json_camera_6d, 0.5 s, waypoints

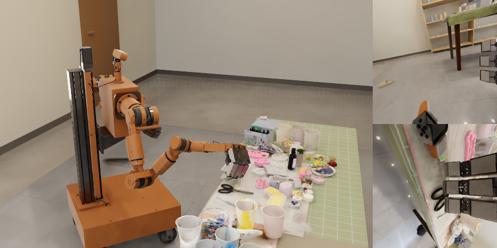R 219 242 1805, -3 99 10, 13 -9 99, 28, tips -132 -59 126, -127 -88 124, -105 -117 124, -83 -142 111. L -234 16 3104, 85 21 48, 49 -1 -87, 121, tips -132 37 143, -216 178 107, -192 209 104, -162 233 93. Base. Camera 860, 0 -94 -34
{"right": {"position": [0.219, 0.242, 1.805], "rotation": [-0.991, -0.040, 0.130, 0.133, -0.094, 0.987], "gripper": 0.028, "thumb": [-0.132, -0.059, 0.126], "index": [-0.127, -0.088, 0.124], "middle": [-0.105, -0.117, 0.124], "ring": [-0.083, -0.142, 0.111]}, "left": {"position": [-0.234, 0.016, 3.104], "rotation": [0.178, -0.978, 0.112, 0.493, -0.009, -0.870], "gripper": 0.121, "thumb": [-0.132, 0.037, 0.143], "index": [-0.216, 0.178, 0.107], "middle": [-0.192, 0.209, 0.104], "ring": [-0.162, 0.233, 0.093]}, "base": [0.000, 0.000, 0.000]}

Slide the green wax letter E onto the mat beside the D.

{"right": {"position": [0.222, 0.247, 1.792], "rotation": [-0.991, -0.039, 0.130, 0.133, -0.095, 0.987], "gripper": 0.027, "thumb": [-0.133, -0.059, 0.125], "index": [-0.127, -0.088, 0.124], "middle": [-0.105, -0.117, 0.124], "ring": [-0.083, -0.142, 0.111]}, "left": {"position": [-0.234, 0.016, 3.104], "rotation": [0.179, -0.978, 0.112, 0.493, -0.010, -0.870], "gripper": 0.121, "thumb": [-0.131, 0.037, 0.143], "index": [-0.216, 0.177, 0.107], "middle": [-0.192, 0.209, 0.105], "ring": [-0.161, 0.233, 0.094]}, "base": [0.000, 0.000, 0.000]}
